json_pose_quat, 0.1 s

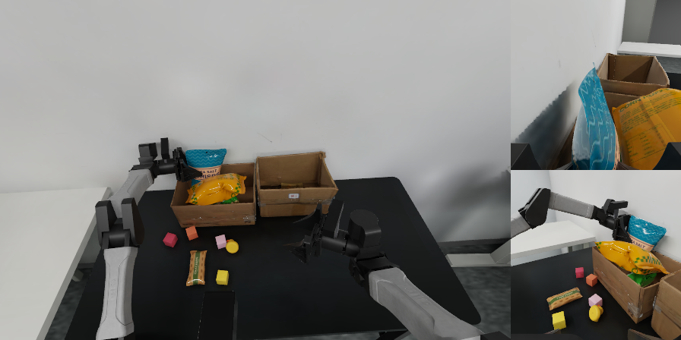R 287 -114 248, 42 90 -15, 91 -42 -2, 74. L 616 216 174, 29 -95 -11, -96 -29 1, 41. Camera -76 -43 887, 70 4 -72, 2 -100 -4
{"right": {"position": [0.287, -0.114, 0.248], "rotation": [0.357, -0.641, -0.402, -0.548], "gripper": 0.074}, "left": {"position": [0.616, 0.216, 0.174], "rotation": [0.401, 0.602, -0.440, 0.533], "gripper": 0.041}}

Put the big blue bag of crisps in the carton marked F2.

{"right": {"position": [0.286, -0.114, 0.247]}, "left": {"position": [0.616, 0.223, 0.170], "rotation": [0.401, 0.603, -0.435, 0.535], "gripper": 0.037}}
